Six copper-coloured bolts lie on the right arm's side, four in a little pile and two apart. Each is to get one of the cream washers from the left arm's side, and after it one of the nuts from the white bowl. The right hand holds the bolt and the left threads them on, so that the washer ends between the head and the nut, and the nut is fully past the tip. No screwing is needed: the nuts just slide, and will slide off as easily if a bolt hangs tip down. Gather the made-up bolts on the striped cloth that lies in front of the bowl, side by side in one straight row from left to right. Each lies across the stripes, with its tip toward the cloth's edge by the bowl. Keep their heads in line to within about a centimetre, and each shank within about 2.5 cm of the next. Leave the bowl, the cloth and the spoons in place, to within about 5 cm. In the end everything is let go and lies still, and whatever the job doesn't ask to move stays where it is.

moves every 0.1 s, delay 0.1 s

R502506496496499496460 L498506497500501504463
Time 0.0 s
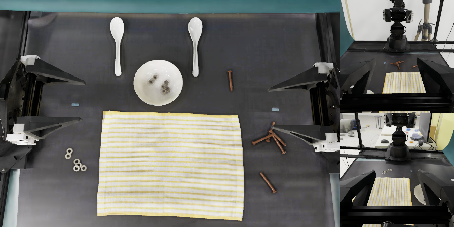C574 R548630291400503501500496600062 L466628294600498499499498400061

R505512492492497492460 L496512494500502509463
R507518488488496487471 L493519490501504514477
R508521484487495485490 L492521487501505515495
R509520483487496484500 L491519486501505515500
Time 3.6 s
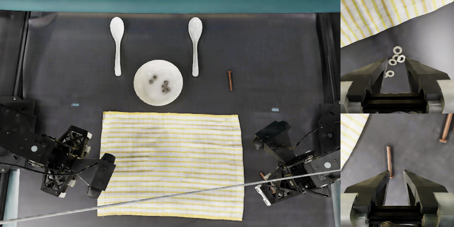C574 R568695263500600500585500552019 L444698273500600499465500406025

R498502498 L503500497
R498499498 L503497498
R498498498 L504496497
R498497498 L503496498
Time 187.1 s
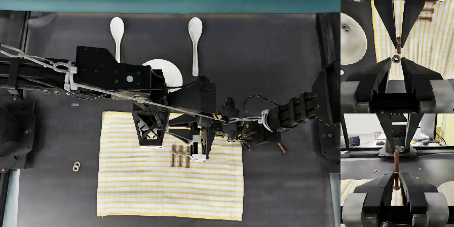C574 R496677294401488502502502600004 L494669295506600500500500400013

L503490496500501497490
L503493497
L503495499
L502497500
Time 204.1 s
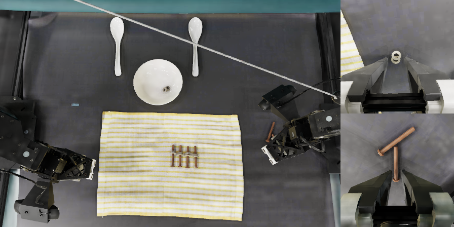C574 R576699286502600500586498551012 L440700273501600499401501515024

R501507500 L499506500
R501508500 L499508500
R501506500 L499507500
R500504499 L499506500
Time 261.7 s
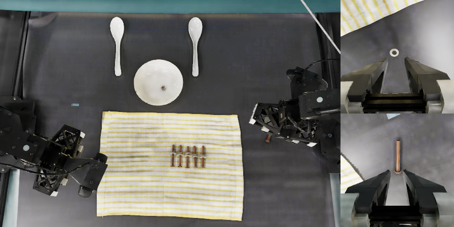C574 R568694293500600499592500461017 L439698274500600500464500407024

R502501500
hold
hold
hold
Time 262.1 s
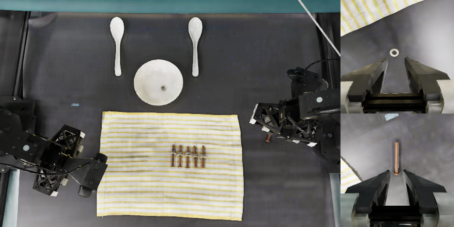C574 R569694293501600500592499461017 L439698274500600500464500407024

hold
R500504500 L501501502
R500508500 L501503505500498500500
R499510501 L502505505
R499512500 L502507504
R500512501 L501508502
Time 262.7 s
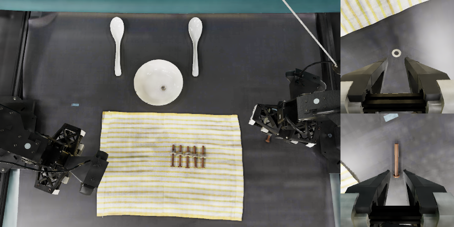C574 R569697293501600500592499461017 L440699275501600499465500406024

R500511501 L501507502
R499507501 L500505502
R499507500 L501506501
R500508500 L500508501
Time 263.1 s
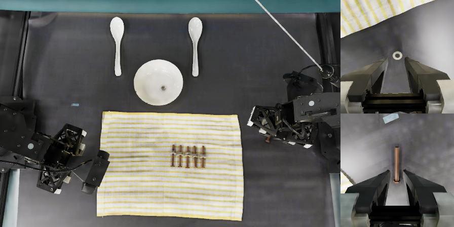C574 R569700293501600500592499461017 L440701275501600499466500406024

R501507500 L500507501
R500506500 L499507500
R501506500 L499507498
R500504500 L498506499
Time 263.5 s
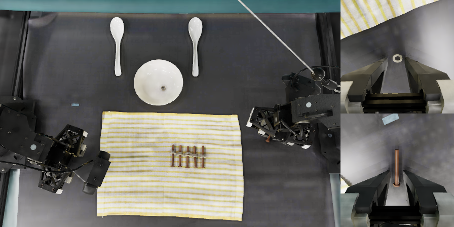C574 R569703293501600500592499461017 L440703275501600500466500406024

R500502500 L499503499
hold
L499502499
L499502499
hold
L499502499
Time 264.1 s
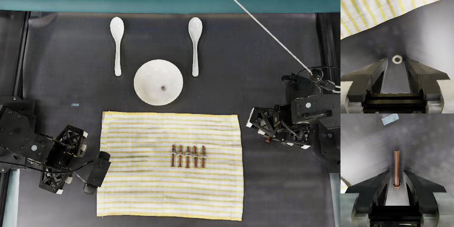C574 R569703293501600500592499461017 L440703275501600500466500406024

hold
hold
R501502500
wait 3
R501502500
R501502500
R501501500500500500483 L499501500500501501475
R501501500500500500483 L500501500500501500475
R502502500500500500494 L499501499500501500486
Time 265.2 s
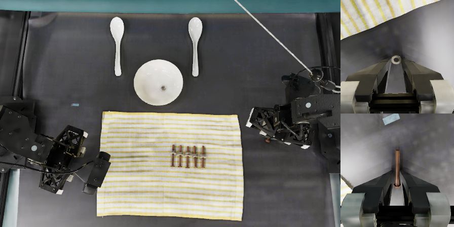C574 R569703293500600500592500460006 L440703275501600500466500406014

L499501500500500501486
L499501500500501501486
hold
R496494500500500502497 L504493498499500499490
R491487500500500503497 L508487496499500497490
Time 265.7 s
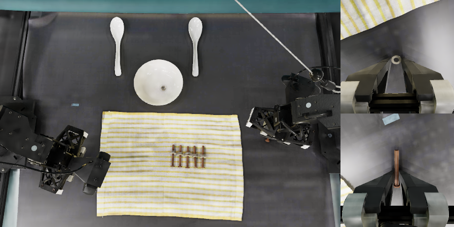C574 R569703293500600500592500460004 L440703275501600500466500406014

R491479500 L510480499
R490471500500500503497 L511474501499498497490
R490470499500495506497 L512472503499497498490
R490471498501490510497 L513473504499497498490
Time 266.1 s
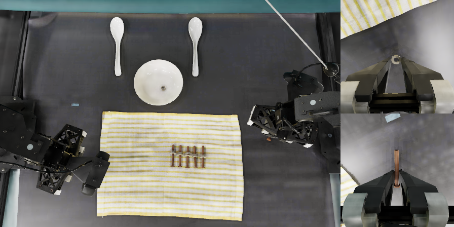C574 R568696293500600500592500462004 L441697275501600499466500406014

R487472499501486513497 L513475504500496498490
R485473499502483515497 L512477503500497499490
R482476500503483516497 L513478504500497499490
R480478500504483516497 L515478505500496499490
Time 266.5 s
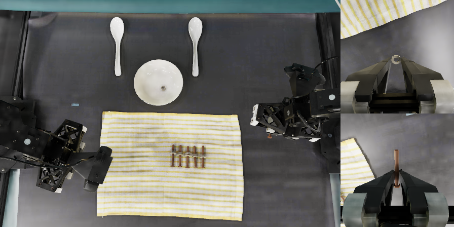C574 R564688293484599500597515480004 L443691276500600500469500405014

R478480499505483516497 L518478506500496498490
R476481499505483516497 L518478506500496499490
R475483499506482516497 L519479507499495499490
R474484499507482516497 L520480507499495499490
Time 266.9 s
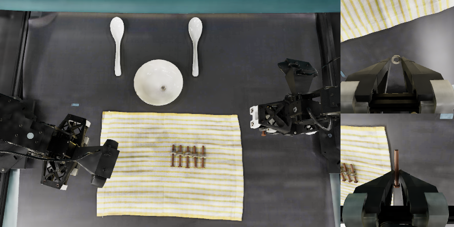C574 R558684294470595501595530498004 L447686277499600500473500404014

R472485499507483517497 L521481507500495498490
R471486498508483517497 L520481506500496499490
R470486499509484517497 L521482507500496499490
R470488499510484517497 L521482508500496499490
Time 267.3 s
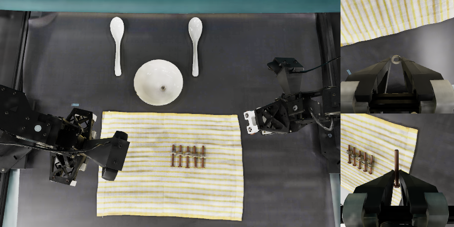C574 R549680294453588502586546521004 L452681279499600500477500403014

R471491498510484516497 L522482508500495498490
R470492497511485516497 L522482508500495498490
R470492498511486516497 L523482509500496498490
R470493497512486516497 L523482509500496498490
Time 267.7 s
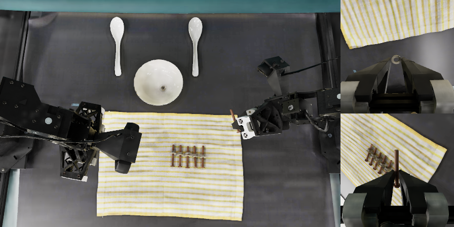C574 R540678294438578502571556542004 L458677281499600500481500402014

R469493497513487517497 L523483509500496498490
R469493497513487517497 L524483510500496498490
R470494496514487517497 L524483510500496498490
R470494495515486517497 L524483510500496498490
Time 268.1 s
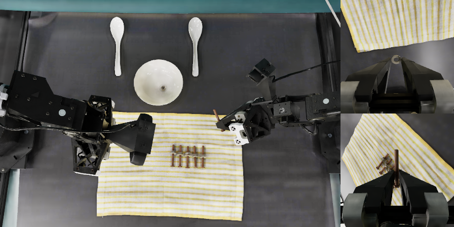C574 R530678295425566504554558561004 L465673283499600500486500401014

R470494495516487517497 L524483509500496498490
R471495496516489517497 L523484510500496498490
R470494496516490517497 L524484510500496498490
R469493496515491517497 L524485511500497498490
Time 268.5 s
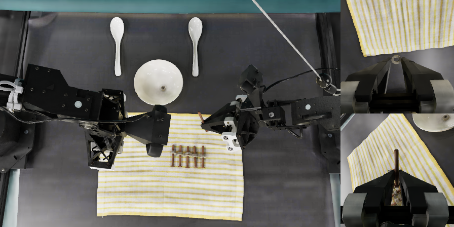C574 R521679295414552503534552578004 L472670285498600500489500401014

R467492496516491518497 L525485511500496497490
R466490496517492519497 L524485511500496497490
R467490496517493519497 L525486511500497497490
R468490496517494519497 L525487510500497498490
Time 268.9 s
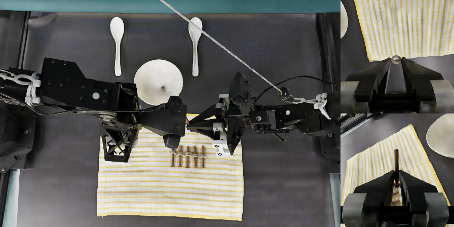C574 R512680295407536503518540590004 L479668287499600500493500400014

R468491495517495519497 L524488511500497498490
R469490495517496519497 L524488512500497497490
R478489496512497514497 L517488509500498497490
R483488495510498513497 L516490509500498497490
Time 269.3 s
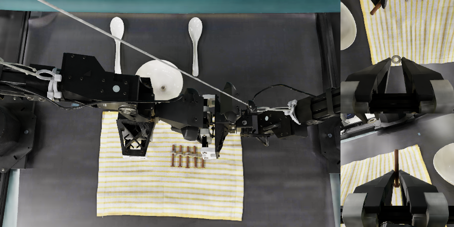C574 R503681295402519503507523597004 L486667290498600500496500400014

R486489496511498513497 L516491508500498497490
R486488496511498513497 L517491508500498497490
R489486496507498511497 L512490508500498497490
R491487496505499509497 L510491506500498497490
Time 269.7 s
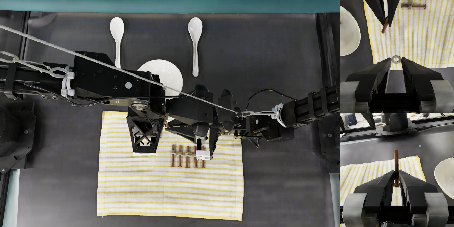C574 R500682295400509503504511599004 L490667291498600500497500400014

R492487497505500508497 L510492506
R492487497506500508497 L511492507500499497490
R493488497505499508497 L512492507500498497490
R492487495505499509497 L511492508500498497490
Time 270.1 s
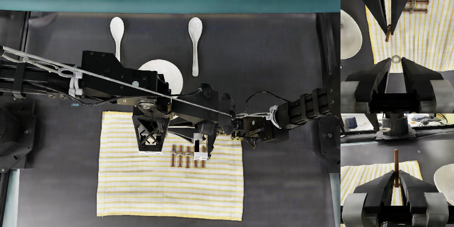C574 R498682295400504503503505600004 L493668292498600500498500400014

R493487496504499507497 L509491507500499497490
R494487496502499506497 L506490506
R496487497501500505497 L504489505
R496487496501500505497 L504489504
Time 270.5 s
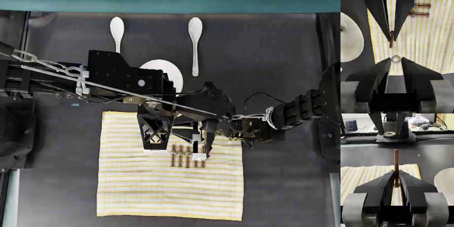C574 R497682295400501502503502600004 L494669293498600500499500400014

R496486497501500504497 L504488504500499497490
R496487496501499504497 L504489504
R496488496501499504497 L503491504
R498490498 L501493503
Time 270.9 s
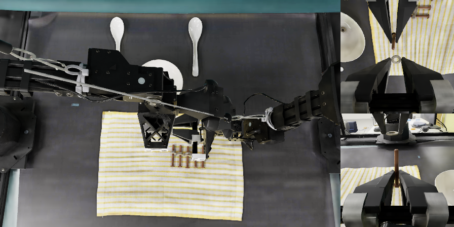C574 R497681294400499502502502600004 L495668293499600500499500400014

R499492499 L501494501
R499494500 L501494500
R499495500 L500495500
R500497500 L500497500
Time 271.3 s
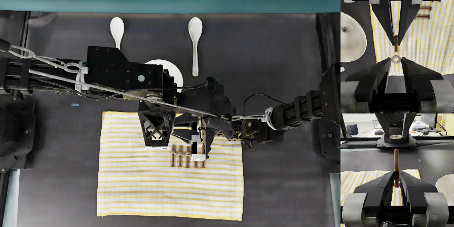C574 R496680294400497502502501600004 L495667294500600500499500400014

hold
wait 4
L502502500
L504504500
L506507500500500499490
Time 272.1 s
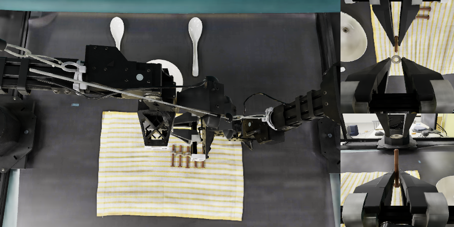C574 R496679294400497502502501600004 L496666294501600500499500400014

L505509500
L503510500
L501513500
L499513500
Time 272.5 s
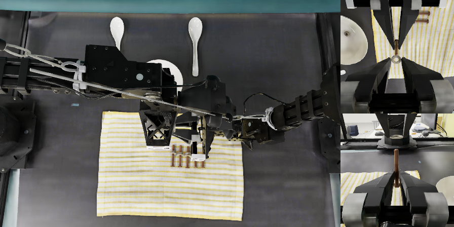C574 R496679294400497502502501600004 L497666294504600500499500400014

L498512500500500503490
L497512500500500504490
L498512500500500504490
L498512500500500504490
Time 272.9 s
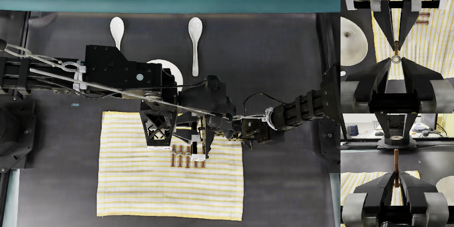C574 R496679294400497502502501600004 L498666294504600500499500400014

L498511500500500503490
L499507500
L499505500
L499504500
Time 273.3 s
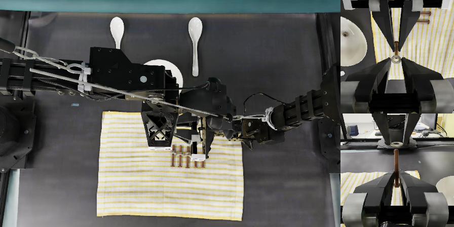C574 R496679294400497502502501600004 L497669294501600500499500400014

L499502499
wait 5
L500502500
L500504500
L500506500500500501490
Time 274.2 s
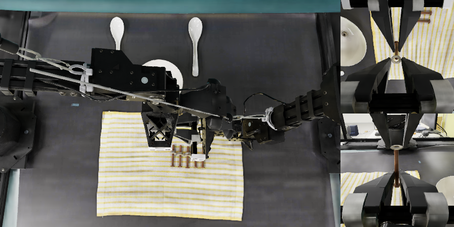C574 R496679294400497502502501600004 L497669294501600500499500400014

L500506500
L501508500500500502490
L501507500500500502490
L501505500
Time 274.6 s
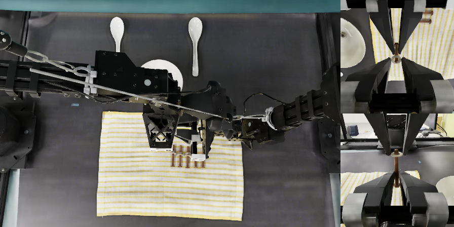C574 R496679294400497502502501600004 L497672294499600500499500400014

hold
L501498500
L501498500
L501498500
L501498500
L501497500
hold
hold
L501498500
L501498500
L501498500
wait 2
L500499500500500500514
L500499500500500500508
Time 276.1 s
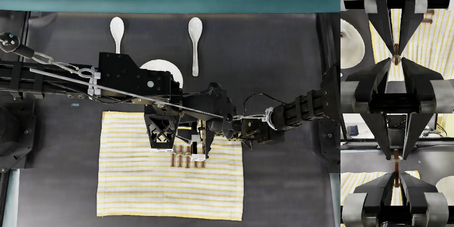C574 R496679294400497502502501600004 L497673294498600500499500400015

L500500500500500500505
hold
hold
hold
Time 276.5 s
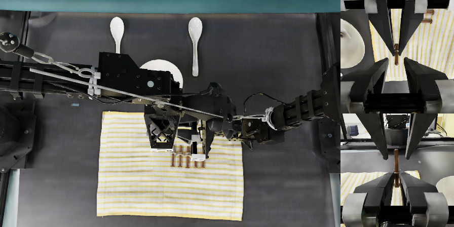C574 R496679294400497502502501600004 L497673294498600500499500400022

hold
L501486500
L501472500500500498500
L499471510
L499474520500499498500
L498487533500497499500
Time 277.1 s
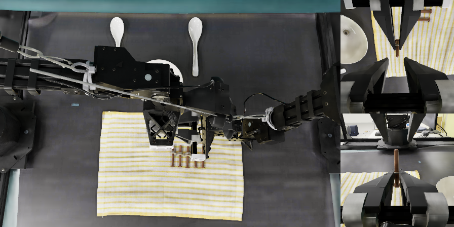C574 R496679294400497502502501600004 L497666296499600499499499400022

L498497540500495499500
L498501535500496499500
L499509533500496500500
L498517532500497500500
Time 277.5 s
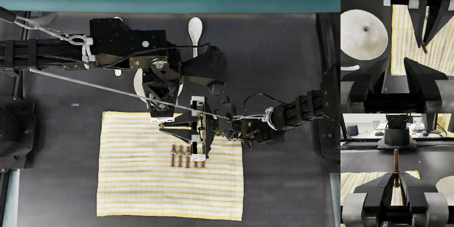C574 R496679294400497502502501600004 L497665308500600499505500400022

L497524533500497501500
L496522524
L496528519
L497536517
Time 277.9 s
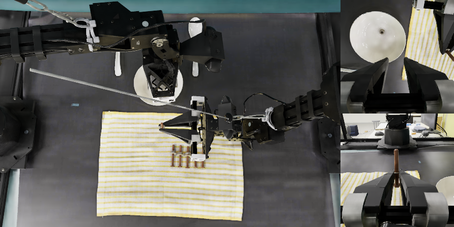C574 R496679294400497502502501600004 L497669318501600500509500400022

L496543519
L495532515
L495530511
L496531506500502501500
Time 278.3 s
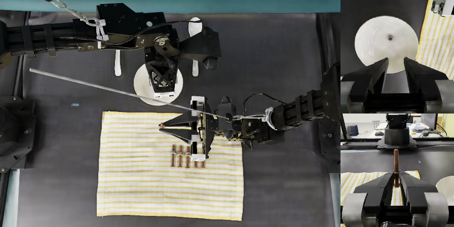C574 R496679294400497502502501600004 L497679325501600500509500400022

L496531504
L496527503500503502500
L495523503499502502500
L495520502499502502500
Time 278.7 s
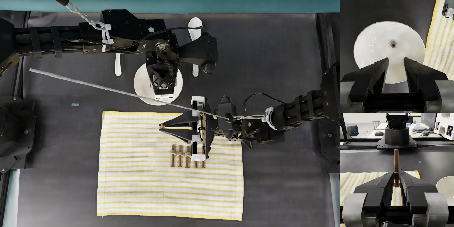C574 R496679294400497502502501600004 L498686326502600500506500400022

L495518501
L495517499499502502500
L495517499499502502500
L495517499499502502500
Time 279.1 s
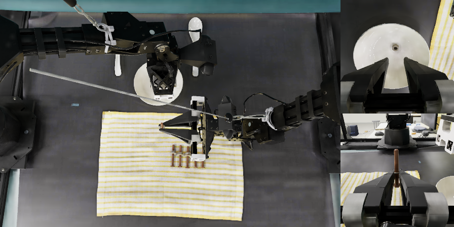C574 R496679294400497502502501600004 L498690327502600500504500400022

L494517499499502503500
L495514499500502503500
L495511499
L495509498
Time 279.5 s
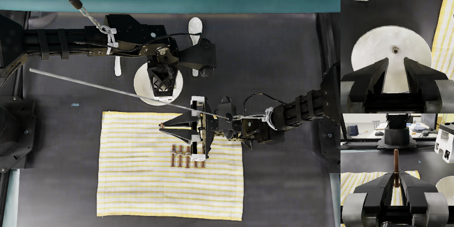C574 R496679294400497502502501600004 L498692327502600500503500400022

L495508498
L495508498
L496506498
L498504499
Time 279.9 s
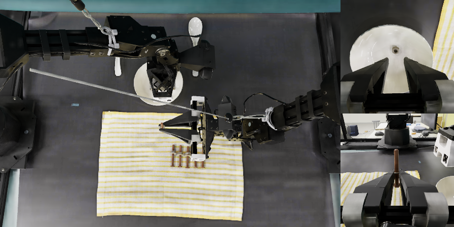C574 R496679294400497502502501600004 L497694327501600500502500400022

L499501499
hold
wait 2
L500505500
L501509501
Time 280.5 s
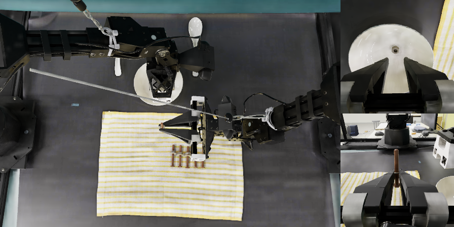C574 R496679294400497502502501600004 L496695327500600500502500400022

L501512501
L500512501
L501508501
L501507500
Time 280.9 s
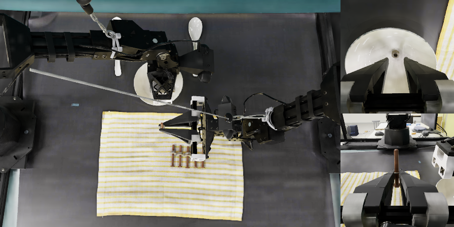C574 R496679294400497502502501600004 L496698327500600500502500400022

L500508501
L500506500
L500507500
L499507499
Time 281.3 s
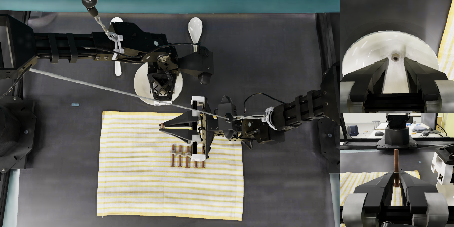C574 R496679294400497502502501600004 L496701327500600500502500400022

L499506500
L499504500
L499504500
L498505500
